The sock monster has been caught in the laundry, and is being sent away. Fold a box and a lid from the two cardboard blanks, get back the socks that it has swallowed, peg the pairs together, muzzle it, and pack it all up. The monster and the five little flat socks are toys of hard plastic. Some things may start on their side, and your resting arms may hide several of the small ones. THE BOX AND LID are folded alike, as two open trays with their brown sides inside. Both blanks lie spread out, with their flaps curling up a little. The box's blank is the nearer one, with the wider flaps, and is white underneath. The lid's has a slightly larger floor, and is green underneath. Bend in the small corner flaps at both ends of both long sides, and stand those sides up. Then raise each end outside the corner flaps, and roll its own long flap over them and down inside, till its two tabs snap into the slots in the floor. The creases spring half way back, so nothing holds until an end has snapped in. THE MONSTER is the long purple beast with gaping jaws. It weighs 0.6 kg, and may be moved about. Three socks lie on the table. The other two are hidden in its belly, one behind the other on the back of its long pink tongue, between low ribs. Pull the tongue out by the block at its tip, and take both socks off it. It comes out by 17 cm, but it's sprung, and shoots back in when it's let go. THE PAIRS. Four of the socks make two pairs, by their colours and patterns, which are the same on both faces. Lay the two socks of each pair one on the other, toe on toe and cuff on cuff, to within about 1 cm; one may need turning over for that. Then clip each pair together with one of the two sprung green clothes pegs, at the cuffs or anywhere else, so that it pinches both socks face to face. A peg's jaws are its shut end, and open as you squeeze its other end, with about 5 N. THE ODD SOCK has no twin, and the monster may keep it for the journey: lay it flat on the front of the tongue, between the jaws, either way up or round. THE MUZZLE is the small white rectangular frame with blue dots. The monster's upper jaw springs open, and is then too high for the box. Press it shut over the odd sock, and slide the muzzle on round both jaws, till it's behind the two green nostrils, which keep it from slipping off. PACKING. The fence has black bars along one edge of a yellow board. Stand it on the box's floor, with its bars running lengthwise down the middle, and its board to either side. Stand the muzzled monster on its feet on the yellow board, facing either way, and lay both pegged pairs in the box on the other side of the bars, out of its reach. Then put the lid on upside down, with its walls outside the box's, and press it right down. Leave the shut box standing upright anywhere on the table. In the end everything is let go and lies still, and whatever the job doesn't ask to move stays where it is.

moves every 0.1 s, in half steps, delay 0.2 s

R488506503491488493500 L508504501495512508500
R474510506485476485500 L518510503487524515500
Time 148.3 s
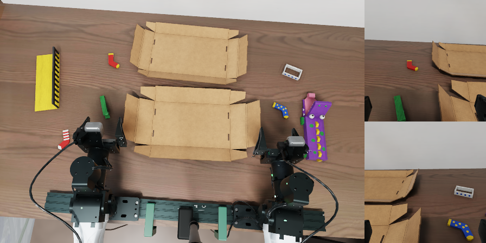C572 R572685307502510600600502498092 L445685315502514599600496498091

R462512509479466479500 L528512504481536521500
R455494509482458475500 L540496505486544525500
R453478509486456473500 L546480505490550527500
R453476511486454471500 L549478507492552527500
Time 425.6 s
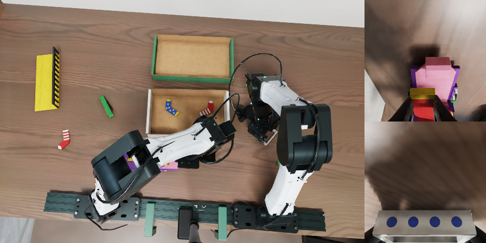C572 R578727312535588468568500574063 L498717292466594500499499400018

R494500498 L490510497
R494500498 L490510497
R494486498 L488510497
R494474498 L488510497
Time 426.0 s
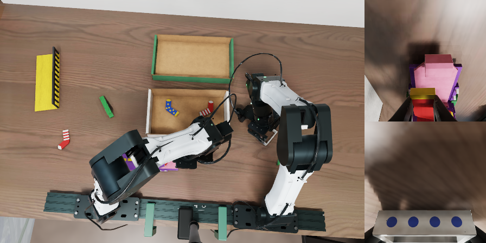C572 R578727312535588468568500574063 L497718292466594500500499400018

R494466500 L488510497
R499468510 L490510497
R499464520510500499490 L488510497
R500460524512498499490 L492508497
R500456526514498499490 L492508499
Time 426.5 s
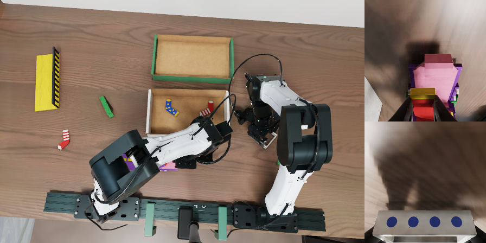C572 R578726309533587463568506573063 L497718291466594499500499400018

R502454528514500499490 L492508499
R502452526514500499490 L492508499
R502456526514500497490 L492508499
R502462526514498497490 L494508496
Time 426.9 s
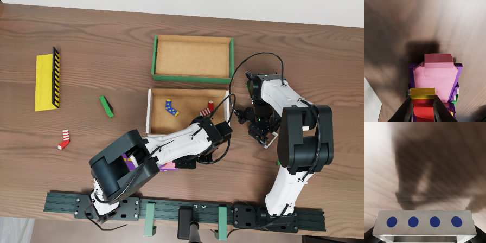C572 R577724309532587462568506573063 L497718292465594499500499400018

R502468526514498497490 L494508496
R502470524514500497490 L494506498
R502470524512500499490 L496504498
R502470524512500499490 L496504498
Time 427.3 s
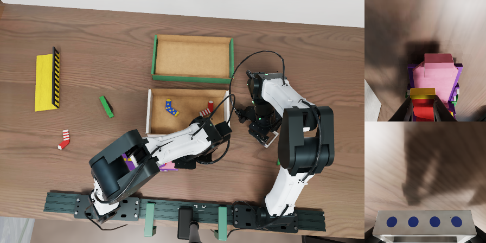C572 R577723309532587463568506573063 L496718291465594499500499400018

R502470524514498499490 L496506498
R502472524514498497490 L496506498
R501472522512498497490 L496504498
R501472522512500497490 L496504498
R501472522512500497490 L496504498
R501472522512500497490 L496506498
R501474522512498497490 L496506498
R502474524512498499490 L496504498
R501474522512498499490 L496504498
R501474522512500497490 L496504498
R501474522512498497490 L496504498
R502472524512498497490 L496504498
R502474524512500497490 L496504498
R501474522512500499490 L496504498
R501474522512500499490 L498504500
R501474522512500497490
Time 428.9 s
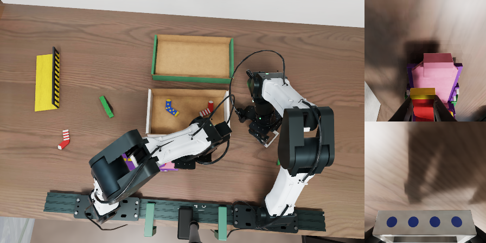C572 R577722309532587463568506573063 L496719291465594499500499400018

R501474522512498497490
R501474522512498497490
R501474522512500497490
R501474522512500497490
R501474522512500497490 L498508498
R501474522512498497490 L496514498
R501474522512498499490 L494518498
R501476518510498499490 L494520498
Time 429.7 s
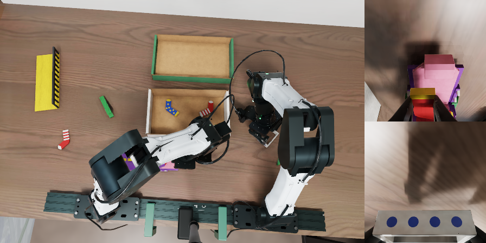C572 R577722310532587463568505573063 L496719291466594499500499400018

R501480518510500497490 L494520498
R501480516510500497490 L492522497
R501480516510500497490 L492520497
R501480516508498499490 L492516495496500504490
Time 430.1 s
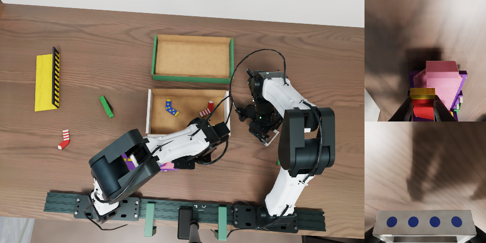C572 R577721310532588464568505573063 L496721292467594500500500400018

R501480516508498499490 L492514495496500506490
R501480516508498497490 L492512495496500506490
R501482516508500497490 L494512496496500504490
R501482516508500497490 L496512496
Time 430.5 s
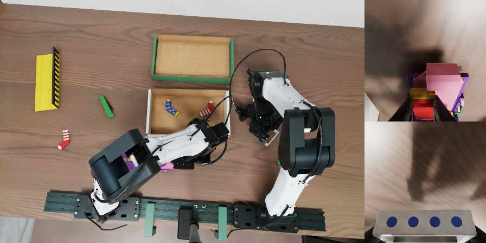C572 R577721310532588464568504573063 L496722292467594500500500400018

R501482516508500497490 L494512496496500504490
R501482514508498497490 L494512494496500506490
R501482514508498497490 L494512494496500506490
R501484512508498497490 L496512494
R501486512508498497490 L496512496
R503486510506498498490 L496512496
R503488510506498498490 L496512496
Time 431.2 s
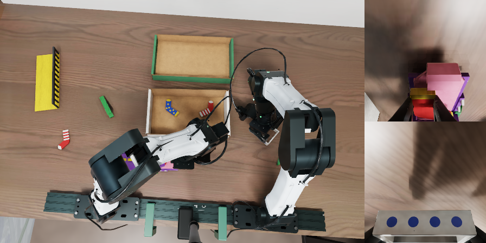C572 R577720311532588465568504573063 L496722292467594500500500400018

R501488510506498498490 L496512496
R503488510506500498490 L496512496
R503488510506500498490 L498510496
R501488510506498498490 L500506498
R503488510506498498490
R503488510506498498490
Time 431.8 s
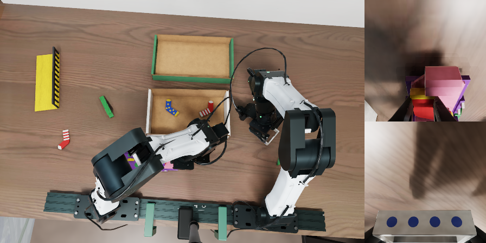C572 R577720311532588465568504573063 L495723291465594499500499400018

R501488510506498498490
R501488510506500498490
R503488510506500498490
R503488510506498498490
R501488510506498498490
R503488510506498498490
R503488510506500498490 L502500502500500498514
R503488510506498498490 L502500502500500498510
R503488510506498498490 L502500500500500498508
R501488510506498498490
R501488510506500498490
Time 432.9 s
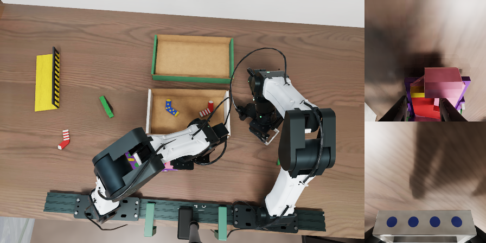C572 R577720311532588465568504573063 L495723291465594499500499400029

R503488510506500498490
R503488510506498498490
R503488510506498498490
R503488510506498498490
R501488510506500498490
R501488510506500498490 L500488498
R503488510 L500478498
R503490508 L514464501
R503490508 L528448502
R482478501511494511490 L557434506504500494500
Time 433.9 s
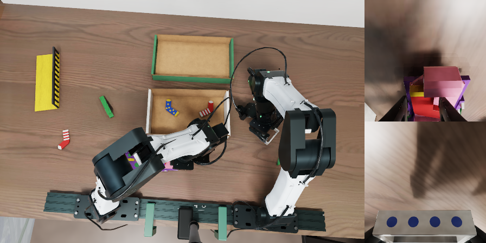C572 R577720311532588466568503573063 L494723291464593498500498400028

R464468494516488523490 L568430503504500494500
R463470490514488523490 L558450500504500494500
R454476479508486530490 L544450497502490494500
R444484474506482536490 L534440494498482494500
